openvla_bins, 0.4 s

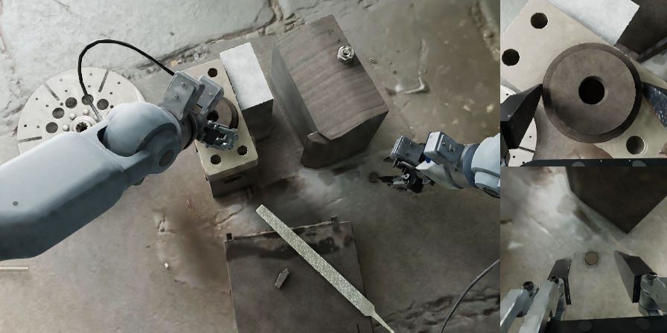R 266 7 1298, -46 3 89, 39 -89 23, 40. L -64 -86 1142, 27 -17 95, 83 53 -15, 92. Camera 1331, 0 -26 -97

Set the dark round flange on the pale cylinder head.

126 131 142 128 128 128 101 129 130 136 128 128 127 255
